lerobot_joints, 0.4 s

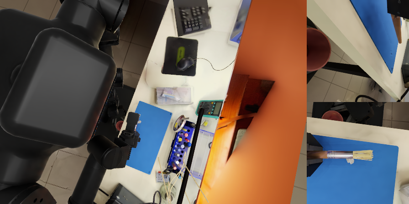R joints -16 -39 84 -133 24 79 44, 144 -52 43, -2 24 -97, 100 9 0, 13. L joints 21 18 -57 -60 -8 -26 12, 59 -45 -83, 49 -71 -50, -82 -57 0, 53. Camera 237 -18 952, -6 16 -99, 94 33 0
{"right_j1.pos": -16.1, "right_j2.pos": -38.7, "right_j3.pos": 84.2, "right_j4.pos": -133.3, "right_j5.pos": 23.8, "right_j6.pos": 79.1, "right_j7.pos": 43.6, "right_grip.pos": 13, "left_j1.pos": 21.1, "left_j2.pos": 18.2, "left_j3.pos": -57.5, "left_j4.pos": -60.4, "left_j5.pos": -8.0, "left_j6.pos": -26.4, "left_j7.pos": 12.1, "left_grip.pos": 50}

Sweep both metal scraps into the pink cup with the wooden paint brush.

{"right_j1.pos": -27.1, "right_j2.pos": -38.0, "right_j3.pos": 87.7, "right_j4.pos": -132.4, "right_j5.pos": 0.2, "right_j6.pos": 80.2, "right_j7.pos": 27.9, "right_grip.pos": 0, "left_j1.pos": 21.1, "left_j2.pos": 18.2, "left_j3.pos": -57.5, "left_j4.pos": -60.4, "left_j5.pos": -8.0, "left_j6.pos": -26.4, "left_j7.pos": 12.1, "left_grip.pos": 36}
